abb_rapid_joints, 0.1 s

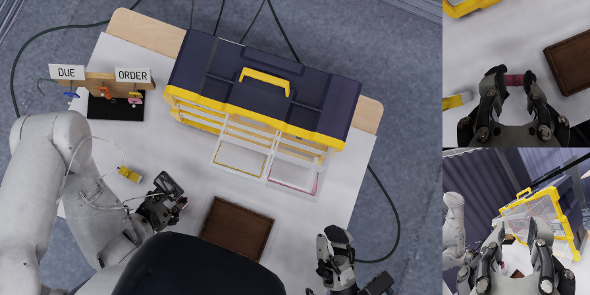R joints -121 -48 80 -98 -56 -43 -51, 272 -213 298, 72 59 36, 69 -55 -47, 37. L joints 19 -75 66 -105 -56 37 70, 240 124 69, 65 -27 -71, -38 -92 0, 25. Camera 204 -8 1376, 14 5 -99, 36 -93 0
T_ROB_R: MoveAbsJ [-121.4,-48.3,80.1,-98.4,-56.4,-43.2,-51.0], vmax, fine, tool0;
T_ROB_R: g_MoveTo 36.9;
T_ROB_L: MoveAbsJ [18.7,-75.0,66.2,-105.1,-55.8,37.3,69.5], vmax, fine, tool0;
T_ROB_L: g_MoveTo 25.4;

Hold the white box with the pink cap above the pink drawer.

T_ROB_R: g_MoveTo 37.0;
T_ROB_L: MoveAbsJ [19.2,-75.6,66.1,-103.6,-55.7,36.7,68.8], vmax, fine, tool0;
T_ROB_L: g_MoveTo 20.9;
